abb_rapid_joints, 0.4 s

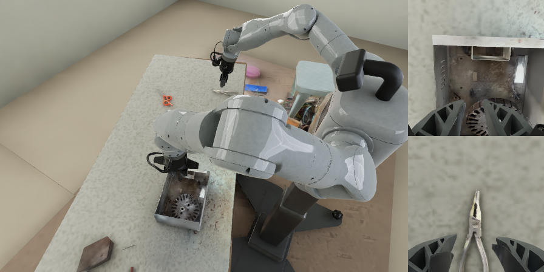R joints 18 -57 -65 -56 112 45 25, 546 -351 69, 15 6 -99, 32 -95 -1, 43. L joints 132 60 -103 -99 -77 30 -39, 413 270 121, 0 0 -100, -93 -36 0, 18. Camera 128 572 853, 32 -54 -78, -86 -51 0
T_ROB_R: MoveAbsJ [18.0,-57.1,-65.3,-56.3,112.1,45.0,24.8], vmax, fine, tool0;
T_ROB_R: g_MoveTo 42.6;
T_ROB_L: MoveAbsJ [131.7,59.7,-102.7,-98.6,-76.9,30.2,-38.7], vmax, fine, tool0;
T_ROB_L: g_MoveTo 18.1;

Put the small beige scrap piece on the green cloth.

T_ROB_R: g_MoveTo 43.9;
T_ROB_L: MoveAbsJ [137.2,59.4,-103.6,-97.2,-78.3,29.8,-34.6], vmax, fine, tool0;
T_ROB_L: g_MoveTo 19.2;
